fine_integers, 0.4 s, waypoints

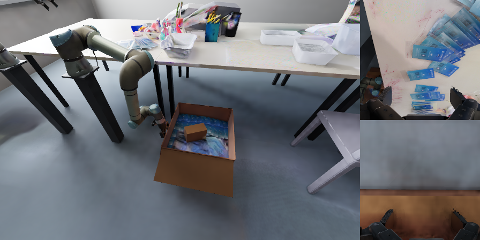R 4 -845 -550, -1 -25 -97, 100 -4 0, 87. L 416 93 274, 3 -57 -82, 100 6 0, 88. Camera -739 -1131 450, 68 15 -72, 20 -98 -2
399,-84530,-54976,21310,20464,-2743,8734,41604,9348,27426,18099,19204,-5768,8753

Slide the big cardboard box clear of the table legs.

317,-85388,-54351,21305,20461,-2747,8756,41582,9360,27414,18235,19183,-5721,8732
